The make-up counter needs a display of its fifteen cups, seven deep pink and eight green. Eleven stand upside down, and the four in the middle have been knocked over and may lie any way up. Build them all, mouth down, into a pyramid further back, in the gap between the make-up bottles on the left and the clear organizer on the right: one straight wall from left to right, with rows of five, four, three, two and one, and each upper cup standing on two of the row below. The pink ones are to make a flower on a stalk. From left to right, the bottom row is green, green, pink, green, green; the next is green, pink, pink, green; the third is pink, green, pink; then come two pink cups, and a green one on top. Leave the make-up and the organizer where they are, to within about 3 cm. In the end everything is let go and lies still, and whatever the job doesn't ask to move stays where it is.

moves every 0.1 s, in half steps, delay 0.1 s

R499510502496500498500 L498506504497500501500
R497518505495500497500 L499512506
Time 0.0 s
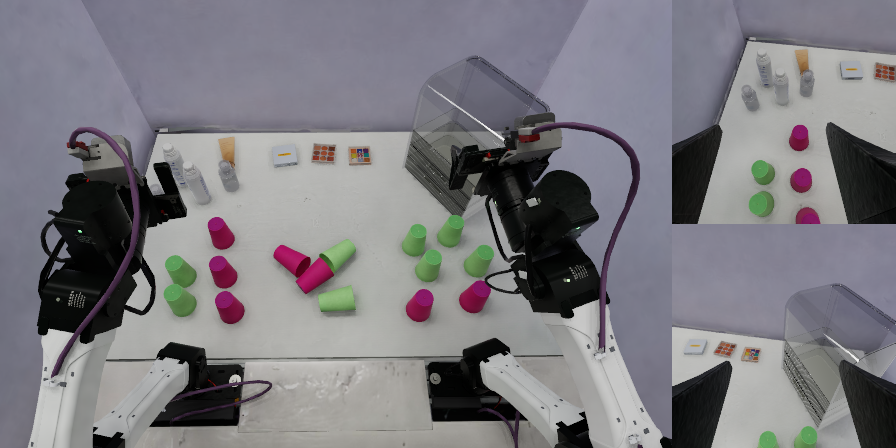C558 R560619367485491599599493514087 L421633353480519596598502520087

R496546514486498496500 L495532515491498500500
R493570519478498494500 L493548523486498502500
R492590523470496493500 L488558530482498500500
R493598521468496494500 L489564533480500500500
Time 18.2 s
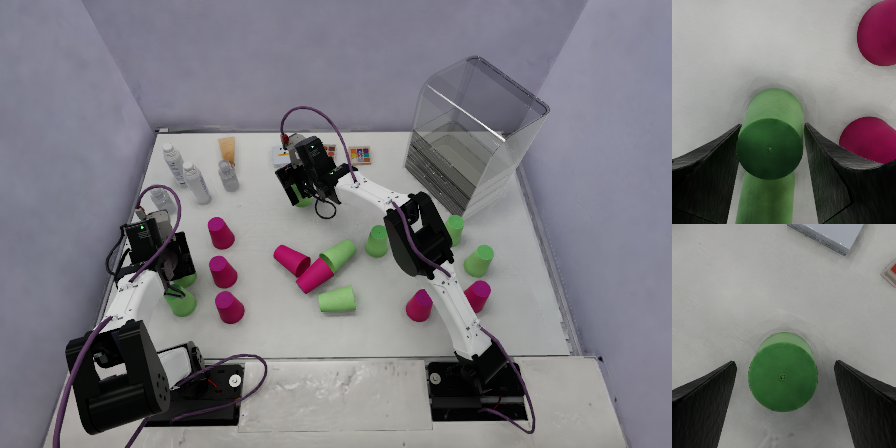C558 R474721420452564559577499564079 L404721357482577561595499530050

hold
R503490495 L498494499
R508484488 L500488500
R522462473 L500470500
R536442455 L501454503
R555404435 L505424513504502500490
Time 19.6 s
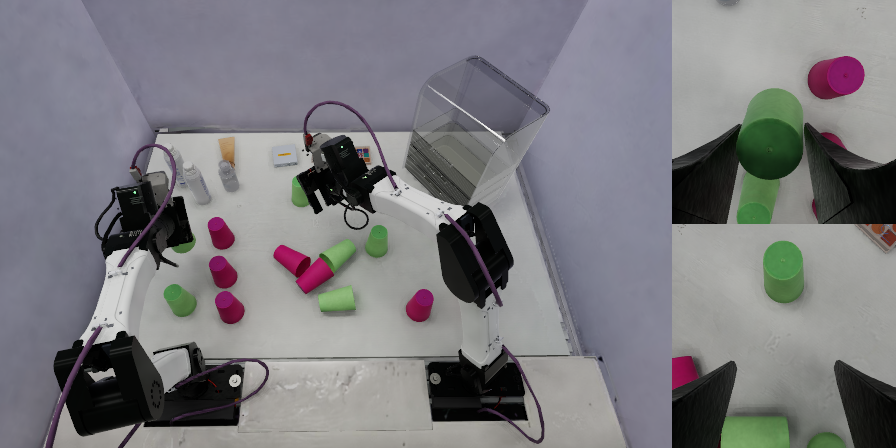C558 R492699399453566559577499563079 L409696370486569571598498521050

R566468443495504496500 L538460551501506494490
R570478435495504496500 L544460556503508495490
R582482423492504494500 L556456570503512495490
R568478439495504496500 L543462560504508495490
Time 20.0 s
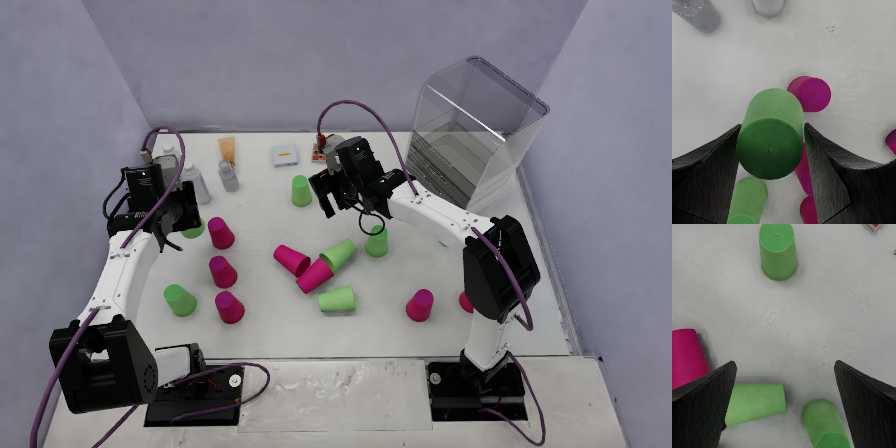C558 R500694392454567558578499562079 L415692378493569572599496514050

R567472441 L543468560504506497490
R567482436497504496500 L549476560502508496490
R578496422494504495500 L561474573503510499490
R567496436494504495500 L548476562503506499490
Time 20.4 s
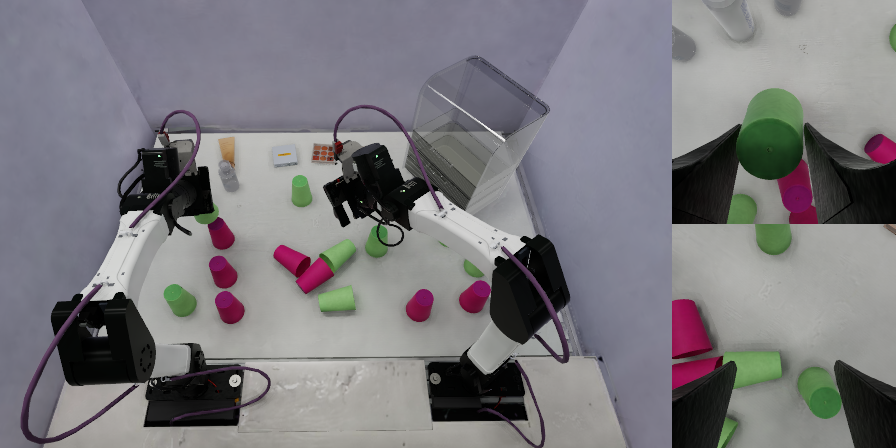C558 R508690384455568559579499561079 L423690386499569572600495506050

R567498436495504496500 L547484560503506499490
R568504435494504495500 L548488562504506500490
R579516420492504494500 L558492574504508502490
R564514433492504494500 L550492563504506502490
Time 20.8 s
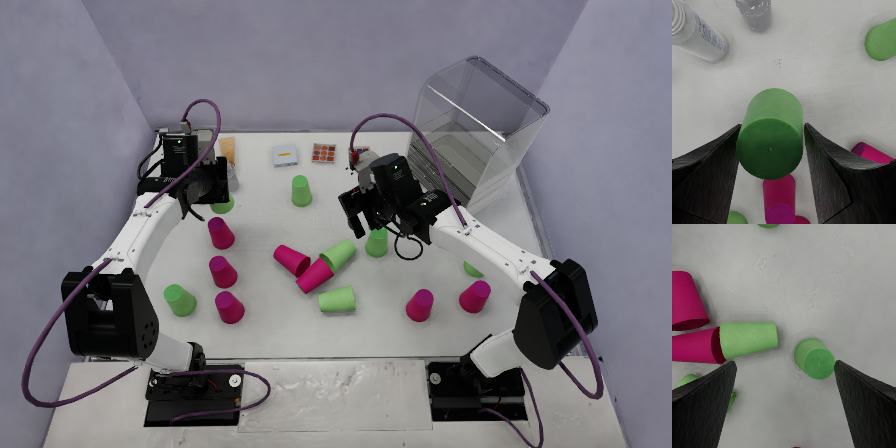C558 R517689376457569559580499560079 L431691393505570571600495498050

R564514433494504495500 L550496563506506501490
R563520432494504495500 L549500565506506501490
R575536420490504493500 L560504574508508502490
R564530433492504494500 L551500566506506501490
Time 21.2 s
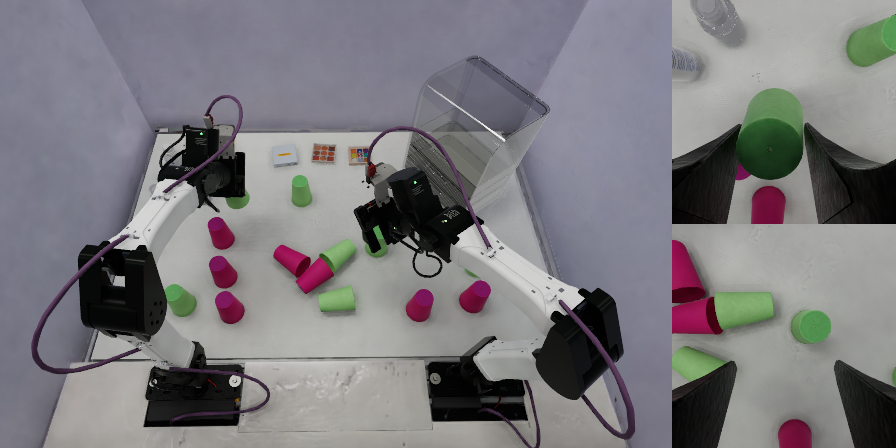C558 R525689367458570558581499559079 L439694400509572569600496491050

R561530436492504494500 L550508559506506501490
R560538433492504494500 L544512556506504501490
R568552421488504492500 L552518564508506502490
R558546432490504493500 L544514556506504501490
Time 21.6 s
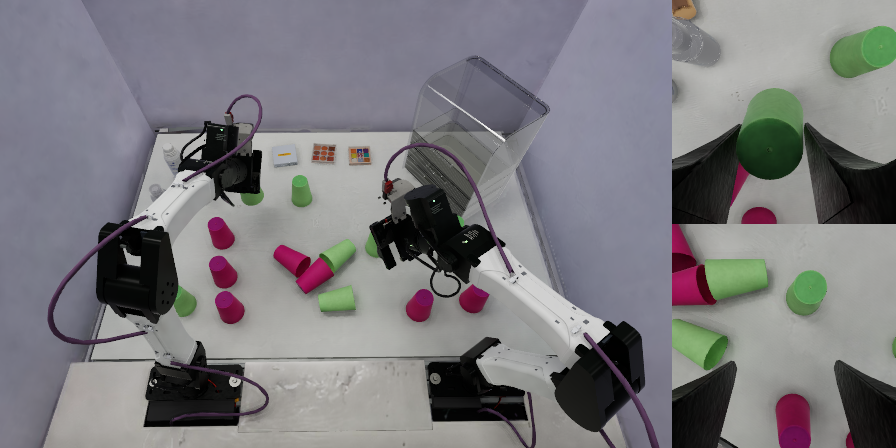C558 R533691359460571558582499557079 L447700406513573567599496485050

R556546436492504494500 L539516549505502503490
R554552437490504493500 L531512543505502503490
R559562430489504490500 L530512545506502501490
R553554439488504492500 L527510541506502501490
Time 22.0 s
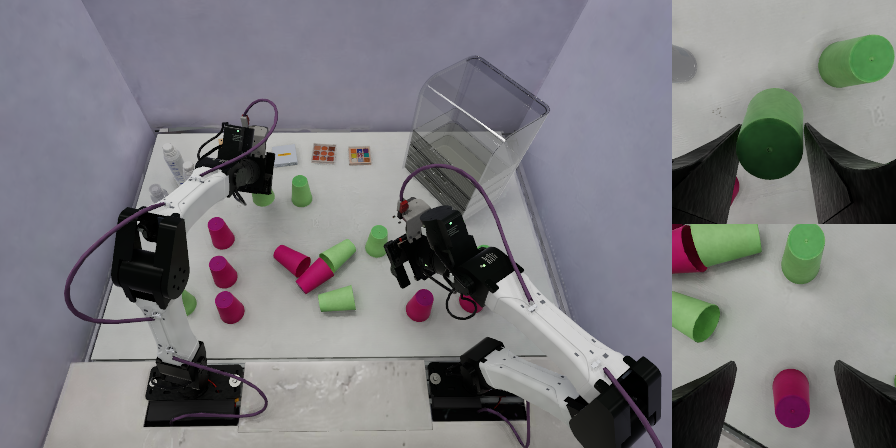C558 R540696351462572558583499556079 L452706410515575565598496482050

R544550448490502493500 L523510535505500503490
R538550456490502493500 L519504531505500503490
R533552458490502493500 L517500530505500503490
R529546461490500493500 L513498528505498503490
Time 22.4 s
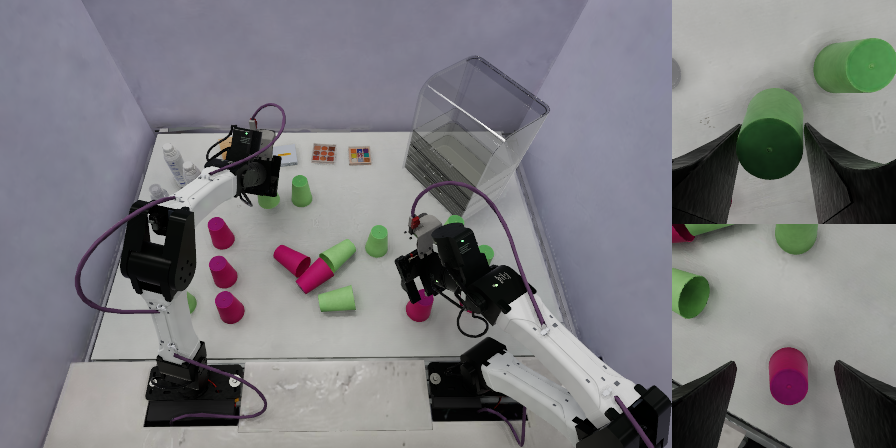C558 R545700345463573558584499554079 L455711411515576563598497480050

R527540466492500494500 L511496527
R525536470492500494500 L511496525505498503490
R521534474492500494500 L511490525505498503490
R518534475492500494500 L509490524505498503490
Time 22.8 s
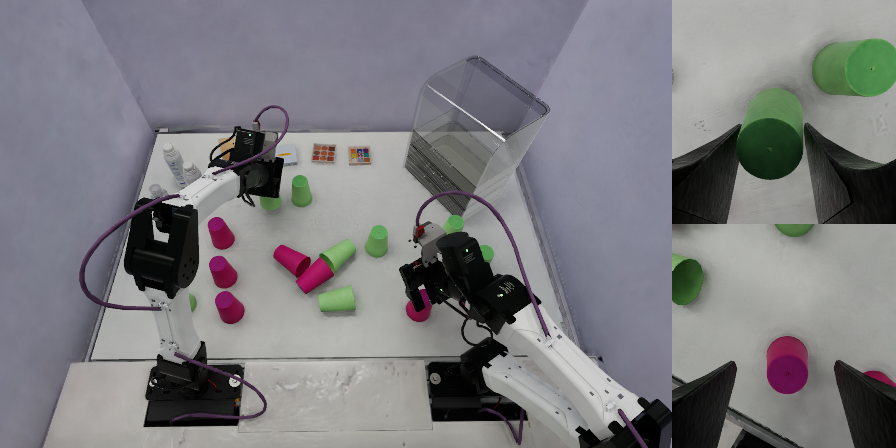C558 R547702342464574557584499553079 L456713412515577562598497480050

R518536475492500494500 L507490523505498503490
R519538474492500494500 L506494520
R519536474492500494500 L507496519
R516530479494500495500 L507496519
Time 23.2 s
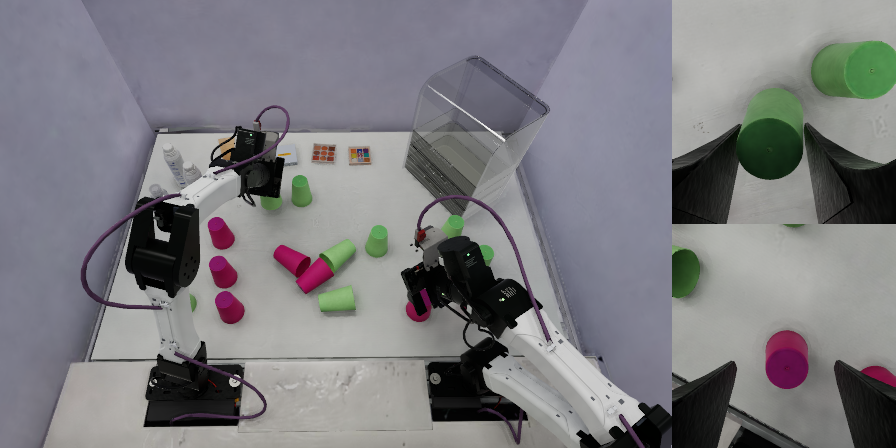C558 R548704340465574557585499553079 L456714412515577562598497479050

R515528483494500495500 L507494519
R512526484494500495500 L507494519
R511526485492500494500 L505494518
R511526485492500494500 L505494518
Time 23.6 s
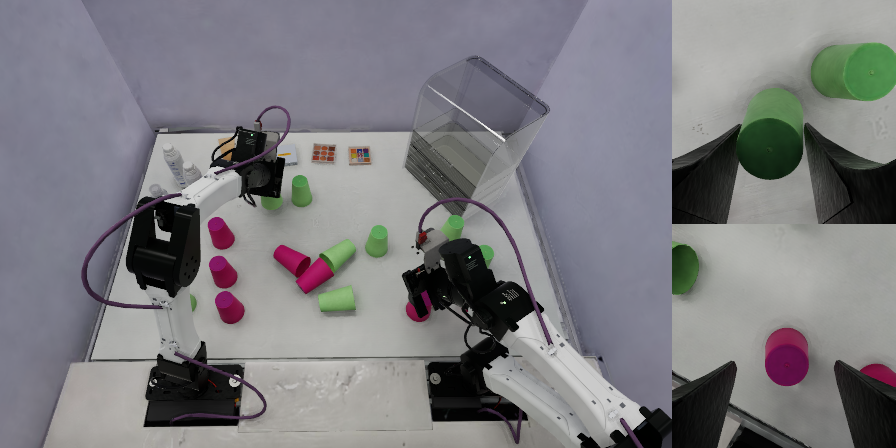C558 R549705339465574557585499553079 L456714412515577562598497479050

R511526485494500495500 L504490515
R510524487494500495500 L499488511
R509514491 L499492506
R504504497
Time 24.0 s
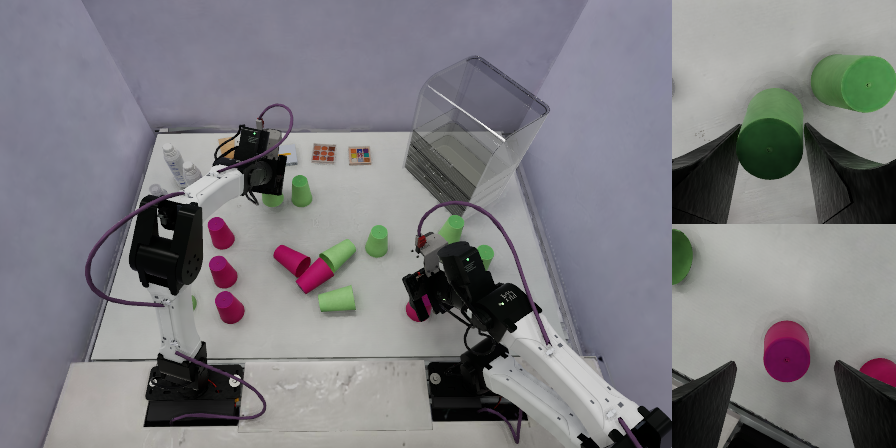C558 R550708338466577554584499553079 L457713415514576564598499480050

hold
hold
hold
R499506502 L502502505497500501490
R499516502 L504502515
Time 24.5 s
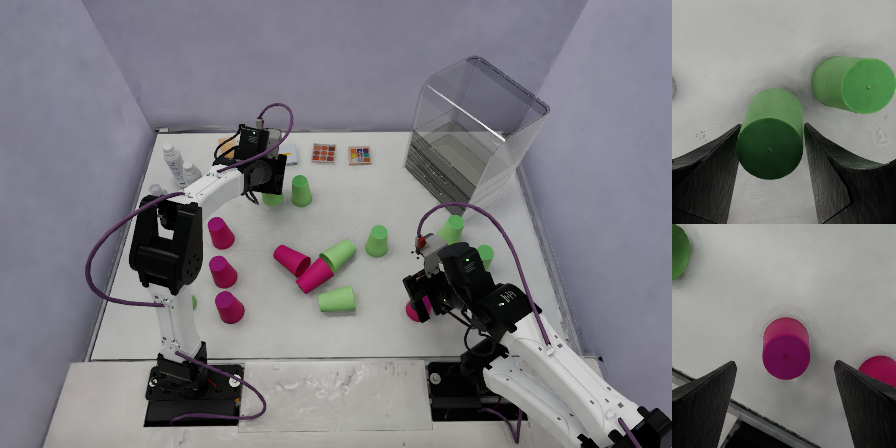C558 R550708337466577554584499554079 L457713415514576564598499480050

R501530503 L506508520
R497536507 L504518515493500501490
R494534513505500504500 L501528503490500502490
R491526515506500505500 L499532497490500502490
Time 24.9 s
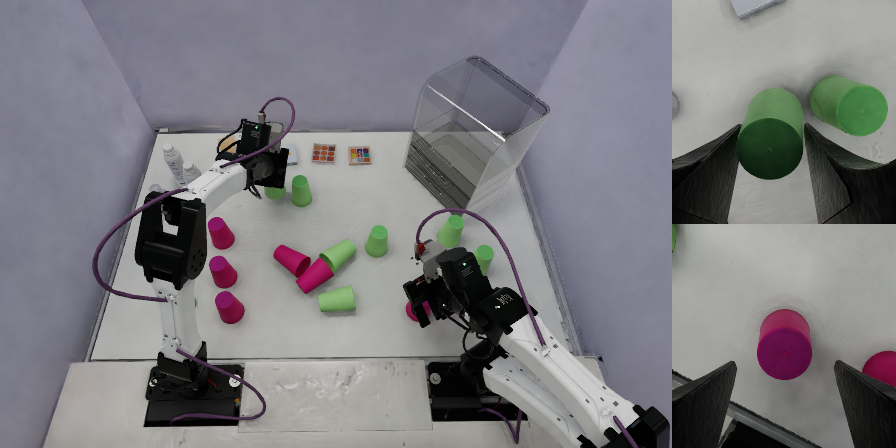C558 R552714336468579552585499553079 L458712420514574566598499480050

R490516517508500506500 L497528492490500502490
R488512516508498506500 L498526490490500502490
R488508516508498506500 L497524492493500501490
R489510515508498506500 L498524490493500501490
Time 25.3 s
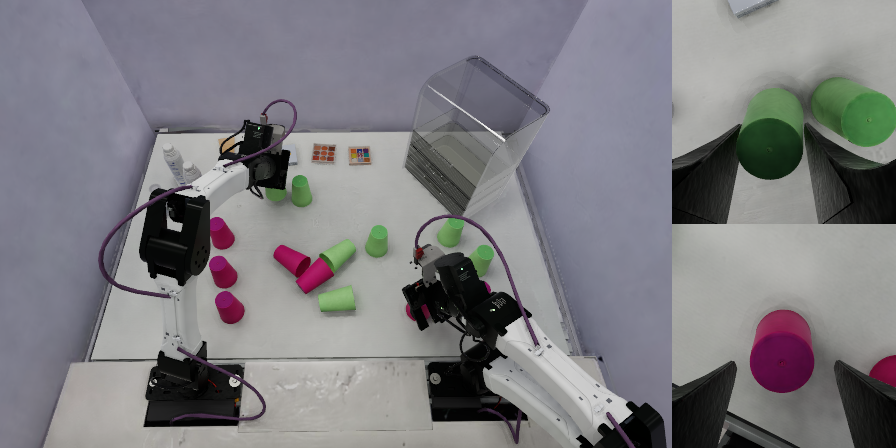C558 R552719336468579552585499553079 L459715421514575564598499480050

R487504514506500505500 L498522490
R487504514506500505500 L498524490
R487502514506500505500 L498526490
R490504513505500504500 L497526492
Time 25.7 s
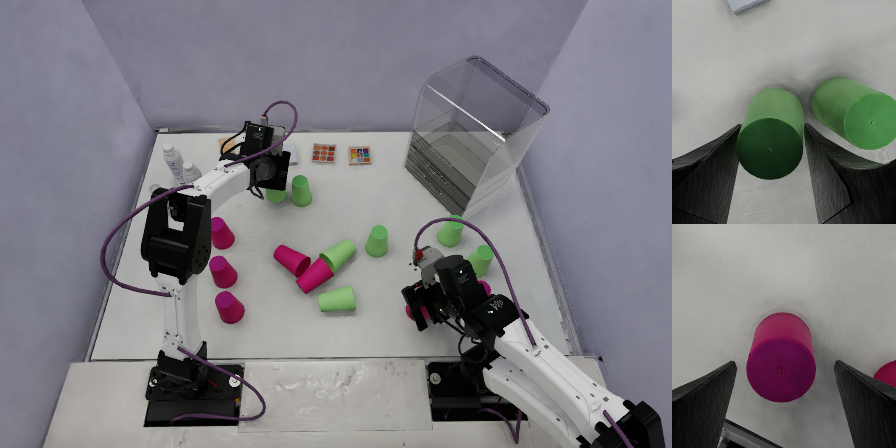C558 R552720337468578553585499553079 L459717420514576563598499480050

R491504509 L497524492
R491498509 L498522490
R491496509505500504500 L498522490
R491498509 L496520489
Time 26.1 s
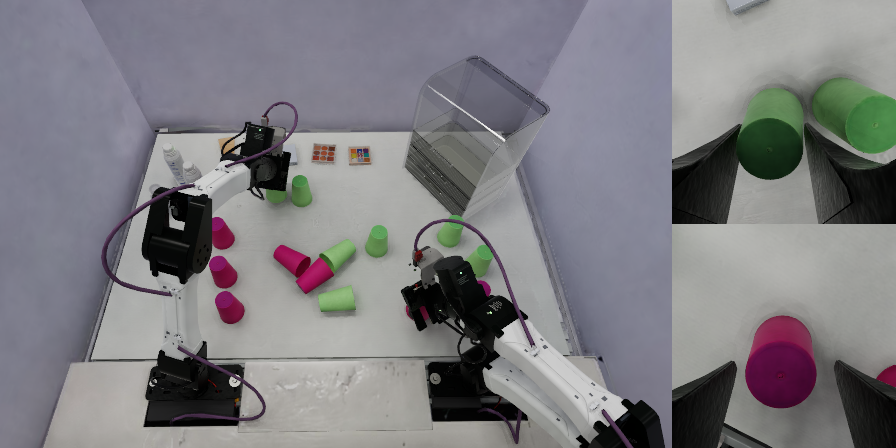C558 R551721337468578554585498553079 L459717421514576564598499480050

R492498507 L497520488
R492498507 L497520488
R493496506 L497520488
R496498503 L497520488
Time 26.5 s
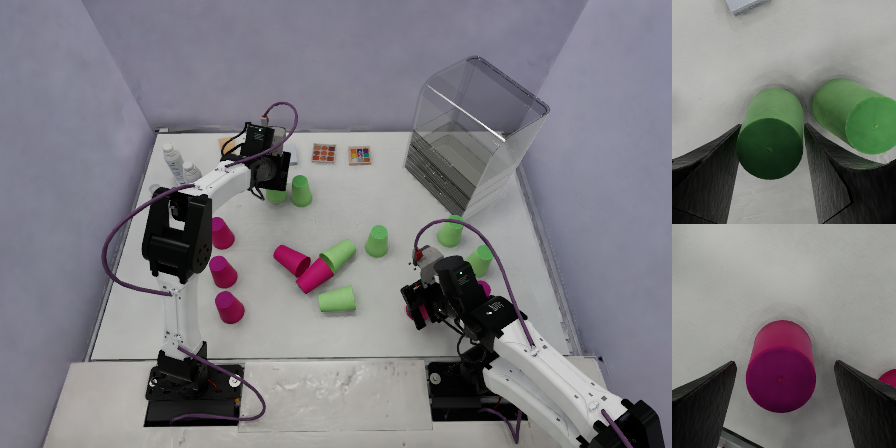C558 R551721338467576555585498553079 L459718421514576564598499480050

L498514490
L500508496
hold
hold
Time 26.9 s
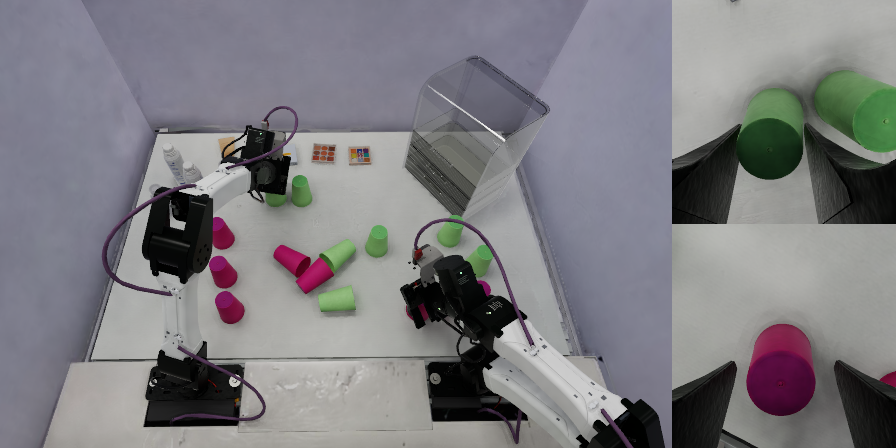C558 R551720338466576556585498553079 L458720419513577562598499480050

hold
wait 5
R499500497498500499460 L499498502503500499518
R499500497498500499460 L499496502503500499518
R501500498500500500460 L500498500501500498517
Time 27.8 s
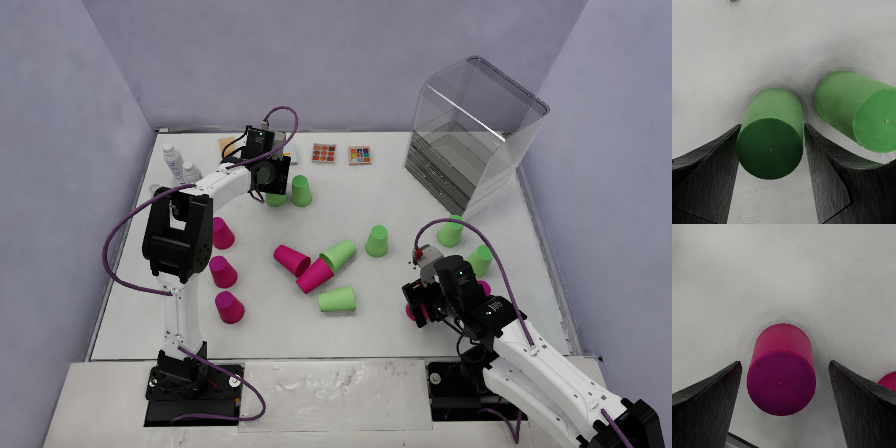C558 R551721338466576556585499553060 L458720419513577562598499480057

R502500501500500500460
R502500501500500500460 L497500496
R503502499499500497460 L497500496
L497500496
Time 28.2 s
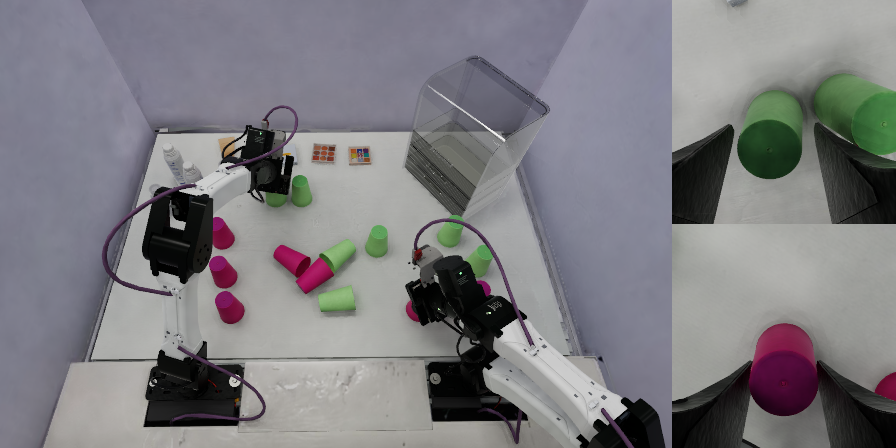C558 R550721338466576555585499553050 L458720420513577563598499480066

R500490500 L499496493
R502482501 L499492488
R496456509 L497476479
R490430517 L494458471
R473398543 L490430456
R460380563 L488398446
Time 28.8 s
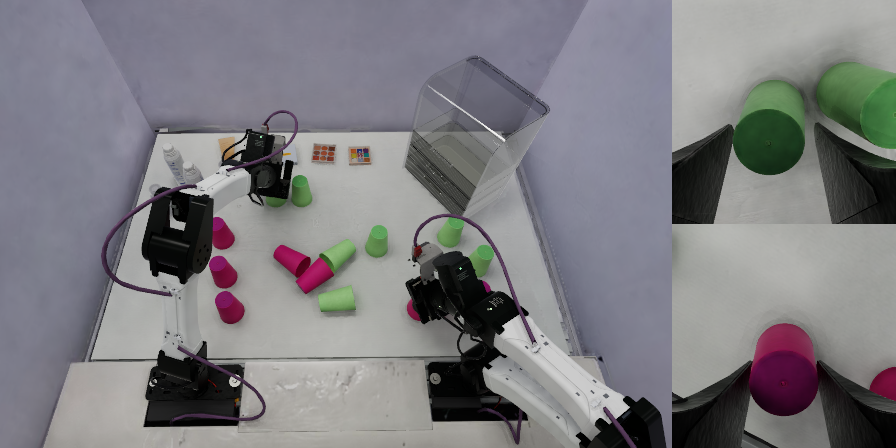C558 R549714340467577554585499553050 L457722416513579560598499480066

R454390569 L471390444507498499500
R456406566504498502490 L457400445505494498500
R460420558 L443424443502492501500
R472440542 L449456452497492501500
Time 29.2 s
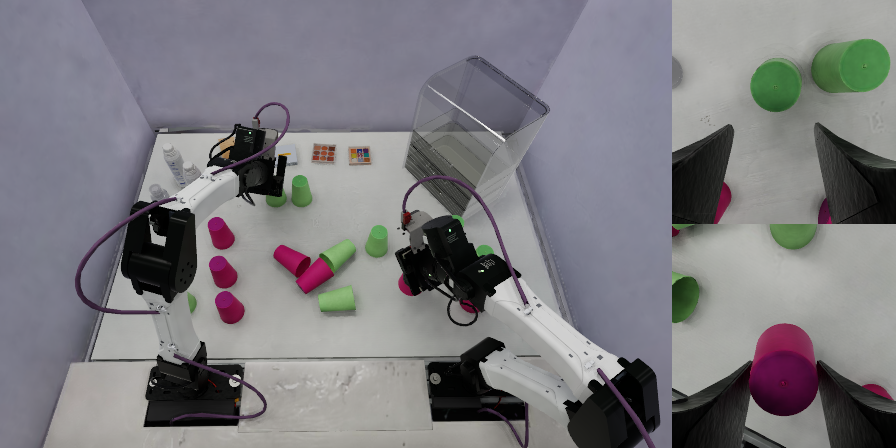C558 R543703349467578553584499554050 L455708410513576564598499481066

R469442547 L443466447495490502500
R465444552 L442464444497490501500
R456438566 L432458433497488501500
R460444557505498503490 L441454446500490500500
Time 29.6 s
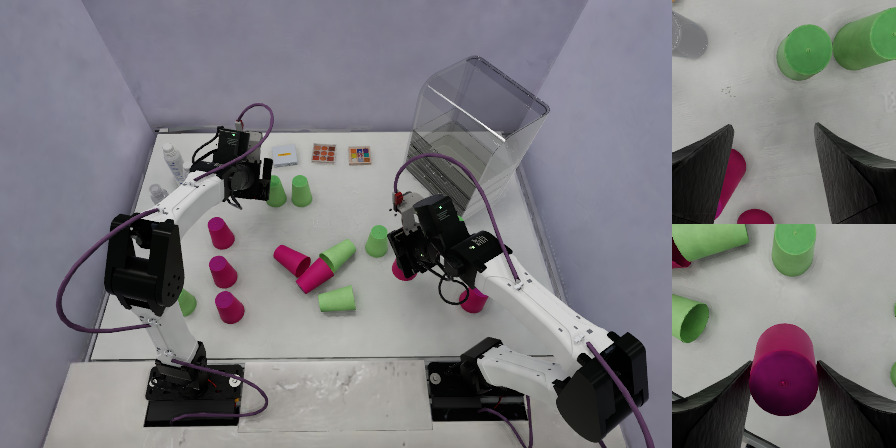C558 R539696356467578553584499554050 L447705403509577563599499487066

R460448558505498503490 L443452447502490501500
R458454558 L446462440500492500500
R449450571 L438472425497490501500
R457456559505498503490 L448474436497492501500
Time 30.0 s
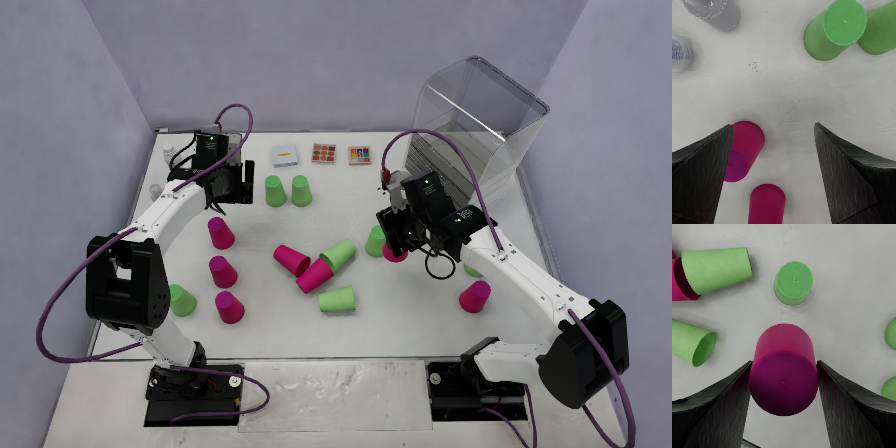C558 R533691365467578553584499554050 L438700396505577564600499493066

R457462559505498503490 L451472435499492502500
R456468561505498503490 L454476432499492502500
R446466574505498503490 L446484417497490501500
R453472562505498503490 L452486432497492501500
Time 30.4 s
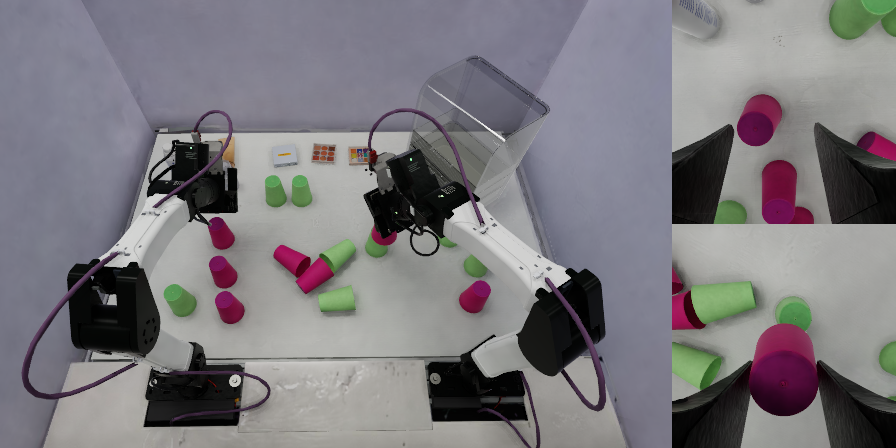C558 R527689375467578553584499554050 L430698387500576565600499500066

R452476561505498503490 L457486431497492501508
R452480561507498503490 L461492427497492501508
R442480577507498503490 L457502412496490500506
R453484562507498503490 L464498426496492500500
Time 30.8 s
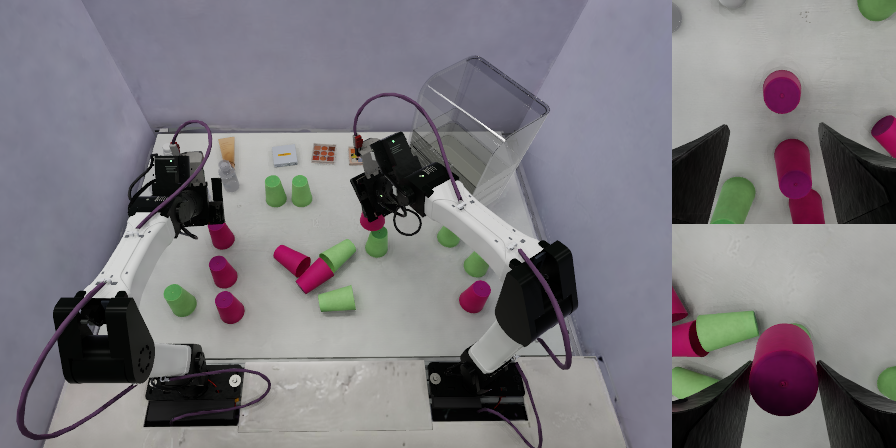C558 R520689384467579552584499555050 L422696378496576565600499508074

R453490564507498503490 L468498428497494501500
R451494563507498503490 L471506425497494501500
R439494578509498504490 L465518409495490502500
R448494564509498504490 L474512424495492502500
